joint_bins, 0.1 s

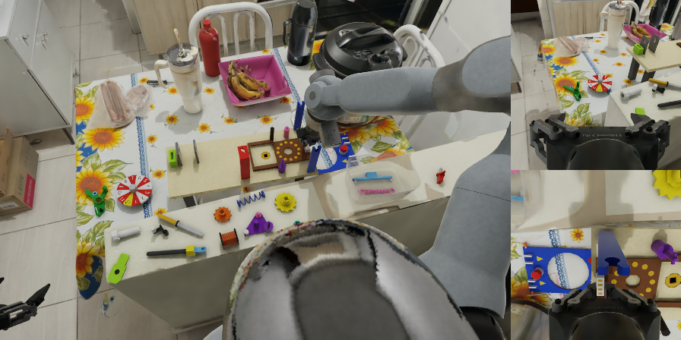R joints -118 -63 56 96 -13 26 -32, 548 -249 191, 26 -3 -97, 6 100 -2, 13. L joints 143 -53 -112 -120 -52 35 52, 293 468 295, 73 -30 -61, -37 -93 2, 102. Camera 4 48 1019, 51 -13 -85, -25 -97 0

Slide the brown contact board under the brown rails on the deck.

127 127 129 128 129 127 127 0 128 128 128 128 128 128 128 255
